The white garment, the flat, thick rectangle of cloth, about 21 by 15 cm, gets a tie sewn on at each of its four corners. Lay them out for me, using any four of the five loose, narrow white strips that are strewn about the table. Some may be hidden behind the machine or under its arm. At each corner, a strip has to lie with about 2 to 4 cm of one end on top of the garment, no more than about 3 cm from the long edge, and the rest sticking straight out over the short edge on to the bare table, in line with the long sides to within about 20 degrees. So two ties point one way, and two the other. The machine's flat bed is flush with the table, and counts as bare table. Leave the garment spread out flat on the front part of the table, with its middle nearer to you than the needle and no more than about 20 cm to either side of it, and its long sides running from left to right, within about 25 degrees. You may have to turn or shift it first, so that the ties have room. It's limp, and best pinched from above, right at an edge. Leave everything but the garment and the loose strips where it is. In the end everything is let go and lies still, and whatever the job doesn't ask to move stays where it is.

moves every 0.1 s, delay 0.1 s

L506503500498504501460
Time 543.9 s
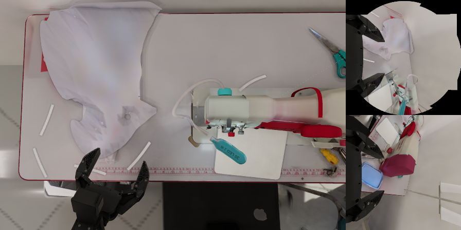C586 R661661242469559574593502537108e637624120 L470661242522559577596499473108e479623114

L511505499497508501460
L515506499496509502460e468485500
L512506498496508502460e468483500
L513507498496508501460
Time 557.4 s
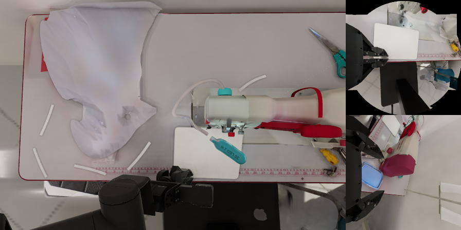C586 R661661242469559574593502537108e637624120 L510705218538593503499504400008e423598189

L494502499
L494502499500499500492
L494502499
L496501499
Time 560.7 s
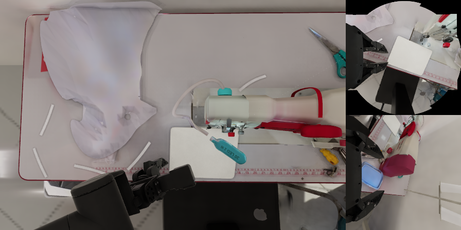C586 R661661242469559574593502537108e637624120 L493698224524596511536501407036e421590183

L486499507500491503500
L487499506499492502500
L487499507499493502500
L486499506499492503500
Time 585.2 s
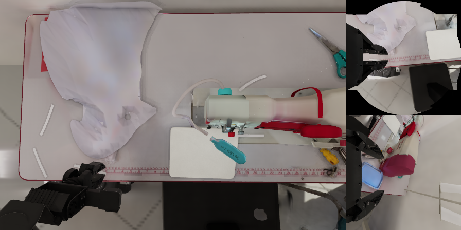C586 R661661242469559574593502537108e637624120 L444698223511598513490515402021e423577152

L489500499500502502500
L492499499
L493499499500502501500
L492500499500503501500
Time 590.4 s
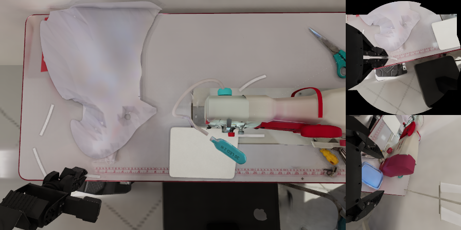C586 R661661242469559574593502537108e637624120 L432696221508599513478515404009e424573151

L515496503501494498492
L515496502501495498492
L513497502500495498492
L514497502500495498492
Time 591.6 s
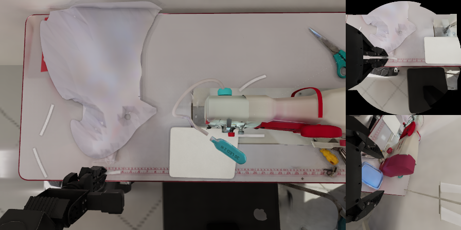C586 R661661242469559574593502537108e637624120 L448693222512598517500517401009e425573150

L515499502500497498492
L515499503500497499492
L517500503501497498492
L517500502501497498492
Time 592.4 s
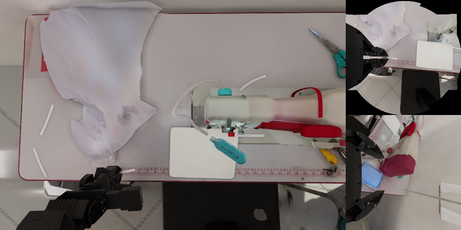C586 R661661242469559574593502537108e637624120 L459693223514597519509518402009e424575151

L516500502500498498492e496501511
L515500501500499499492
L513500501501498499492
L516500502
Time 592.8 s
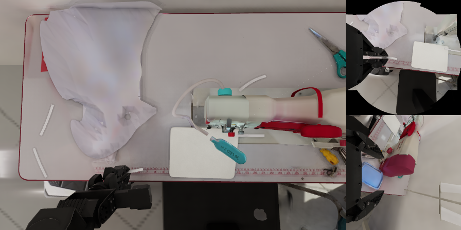C586 R661661242469559574593502537108e637624120 L465693223516597519513517402009e423576155

L516500501500498498492
L517500502
L514500502501499499492
L515500502501499498492
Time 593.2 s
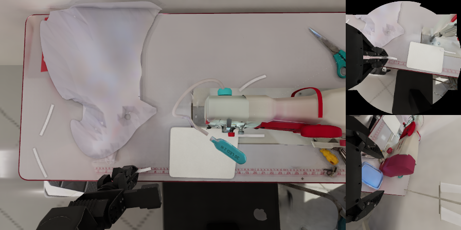C586 R661661242469559574593502537108e637624120 L471693223517596520516517403009e422578157

L515500501
L515500502501499498492
L516500502
L513500501501499499492
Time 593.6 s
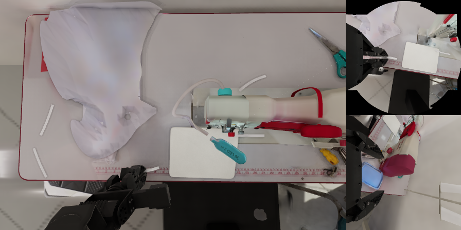C586 R661661242469559574593502537108e637624120 L476693223519596521518518403009e421580160

L515499502501499498492
L515500501
L516500502501500498492
L517500501
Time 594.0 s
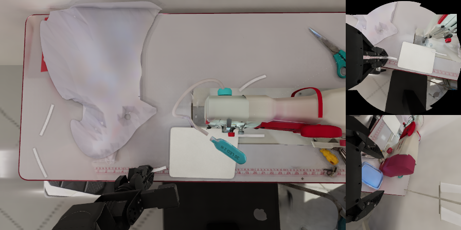C586 R661661242469559574593502537108e637624120 L482693224521595522520518404009e421582164

L513500501501499499492
L514499501
L515499501501500498492
L517499502
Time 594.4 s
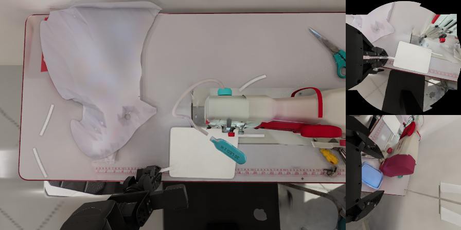C586 R661661242469559574593502537108e637624120 L488693224522595523521519404009e420585168

L515500501501500498492e499504517
L514500501
L513500500
L515500501501500499492
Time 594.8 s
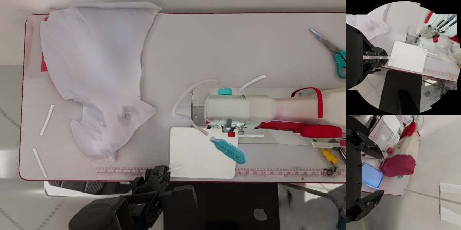C586 R661661242469559574593502537108e637624120 L493693223524594524522519404009e420586174

L516499503
L515499501501501498492
L514499501
L513499501
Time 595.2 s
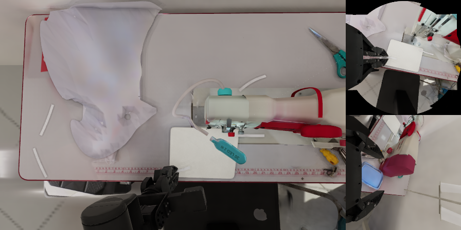C586 R661661242469559574593502537108e637624120 L499693223526593525523519405009e421589181

L515499501
L516499503502501499492
L516499503
L513500500
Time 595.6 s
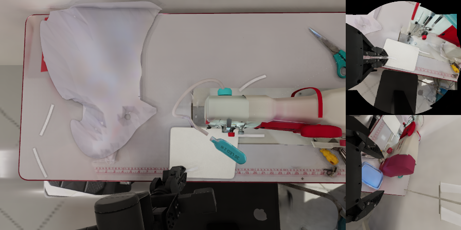C586 R661661242469559574593502537108e637624120 L505693223527593526523520405009e422592187

L513499502502501499492
L513500501
L515500499501502500492
L515500501
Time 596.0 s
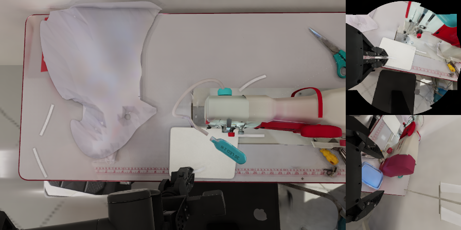C586 R661661242469559574593502537108e637624120 L511692223528592527522521405009e424595194

L514500501
L513500502501501500492
L514500501502502500492e508511513
L515500501
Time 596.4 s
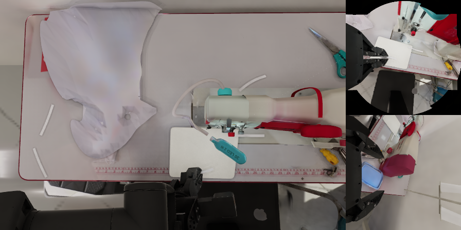C586 R661661242469559574593502537108e637624120 L516692223529592528520522405009e428599202

L515500499501502500492
L513500501
L513500500
L515500501501502500492
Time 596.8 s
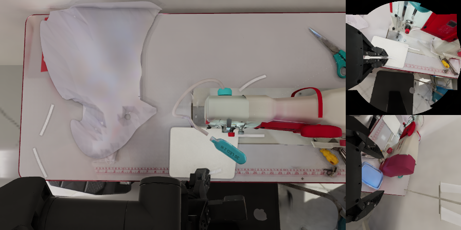C586 R661661242469559574593502537108e637624120 L522692222529591528519524405009e432604207

L516500501
L515500500502502501492
L513500501
L514501500
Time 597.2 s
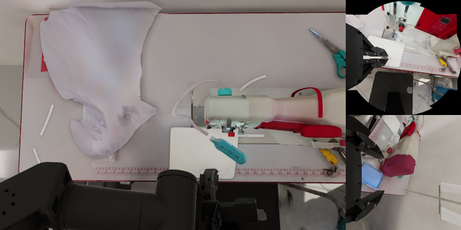C586 R661661242469559574593502537108e637624120 L528692222529591529516525405009e437609213

L514501501501502501492
L515501500
L515500500502502501492
L513501500
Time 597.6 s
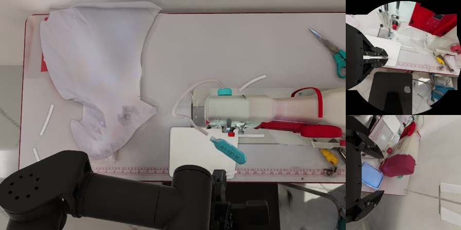C586 R661661242469559574593502537108e637624120 L533692222529591530514527405009e444613219

L514502499501502502492
L514502500501502503492
L516502500502502502492
L515502501502501503492
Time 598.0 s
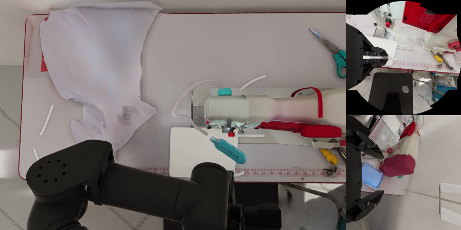C586 R661661242469559574593502537108e637624120 L539693221527591531511529405009e452618224

L513503498501501503492e523500519
L513504500502501504492e528498522
L511505501503502507492
L514506500503502507492
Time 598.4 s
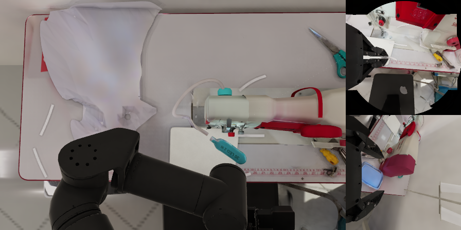C586 R661661242469559574593502537108e637624120 L544694221522592533509532406009e463619231

L514506500503501507492
L510505500502501505492e532488521
L508506500502501507492e537480524
L505506504504501510492
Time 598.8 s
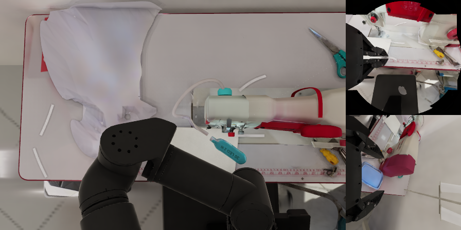C586 R661661242469559574593502537108e637624120 L549696219515592535505535406009e478618237

L507507503504501509492
L505506503504501508492e547474517
L502504503503501505492e532479511
L500504505503501503492
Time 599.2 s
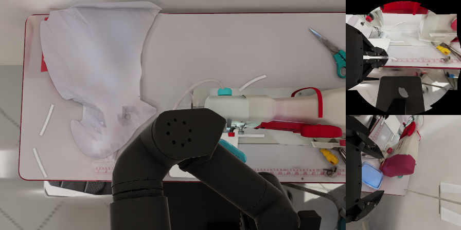C586 R661661242469559574593502537108e637624120 L552698219504592539501539408009e494610244

L499506503
L500507501
L500507500
L500506500e503497501
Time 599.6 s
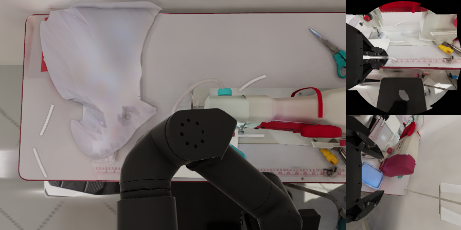C586 R661661242469559574593502537108e637624120 L551701220503591540500540409009e498609245

L500505500e504497501
L500504502
L500505502
L501506501
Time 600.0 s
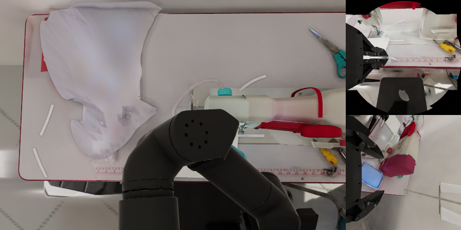C586 R661661242469559574593502537108e637624120 L551703220503591540500540408009e499609245

L500506500
L500505500
L500505500
L500505500
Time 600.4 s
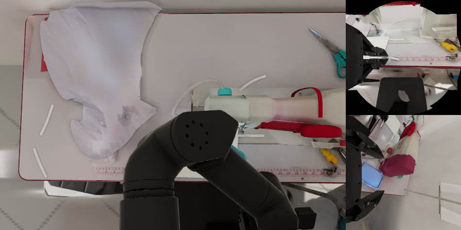C586 R661661242469559574593502537108e637624120 L551705220503591540500540408009e499610244

L500505500
L501504500
L501502501500500499514
L501501501500501499514
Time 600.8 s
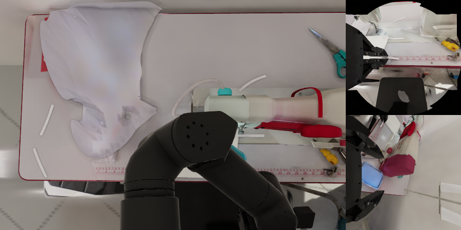C586 R661661242469559574593502537108e637624120 L551706220503592540500540408009e499611244

L500500501500500500512
L500500501500500500505
hold
hold
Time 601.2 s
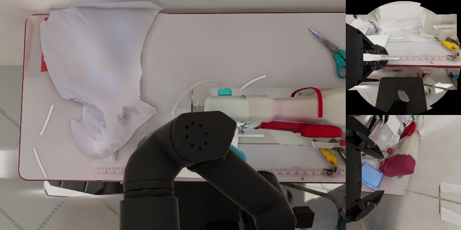C586 R661661242469559574593502537108e637624120 L551707220503592540500540408021e498611244

hold
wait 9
L500494499
L500488498
L500485498
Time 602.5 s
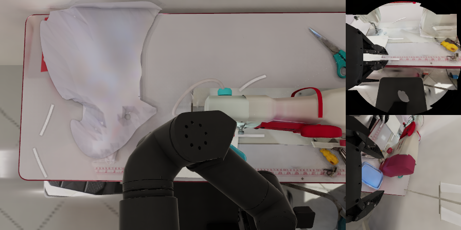C586 R661661242469559574593502537108e637624120 L551705220503592540500540408021e498610244

L500490499
L494495500500499499514
L488497501499498499514
L485497502499497499511
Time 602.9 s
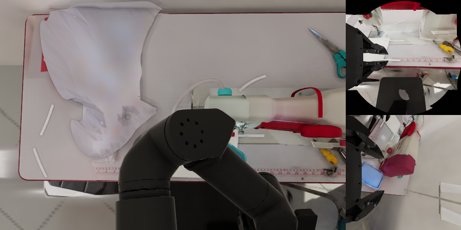C586 R661661242469559574593502537108e637624120 L550702220504592540501540408028e496608245

L485497501499497498500
L488499500
L487499500499498499500e489492501
L487498501499497499500e487490501
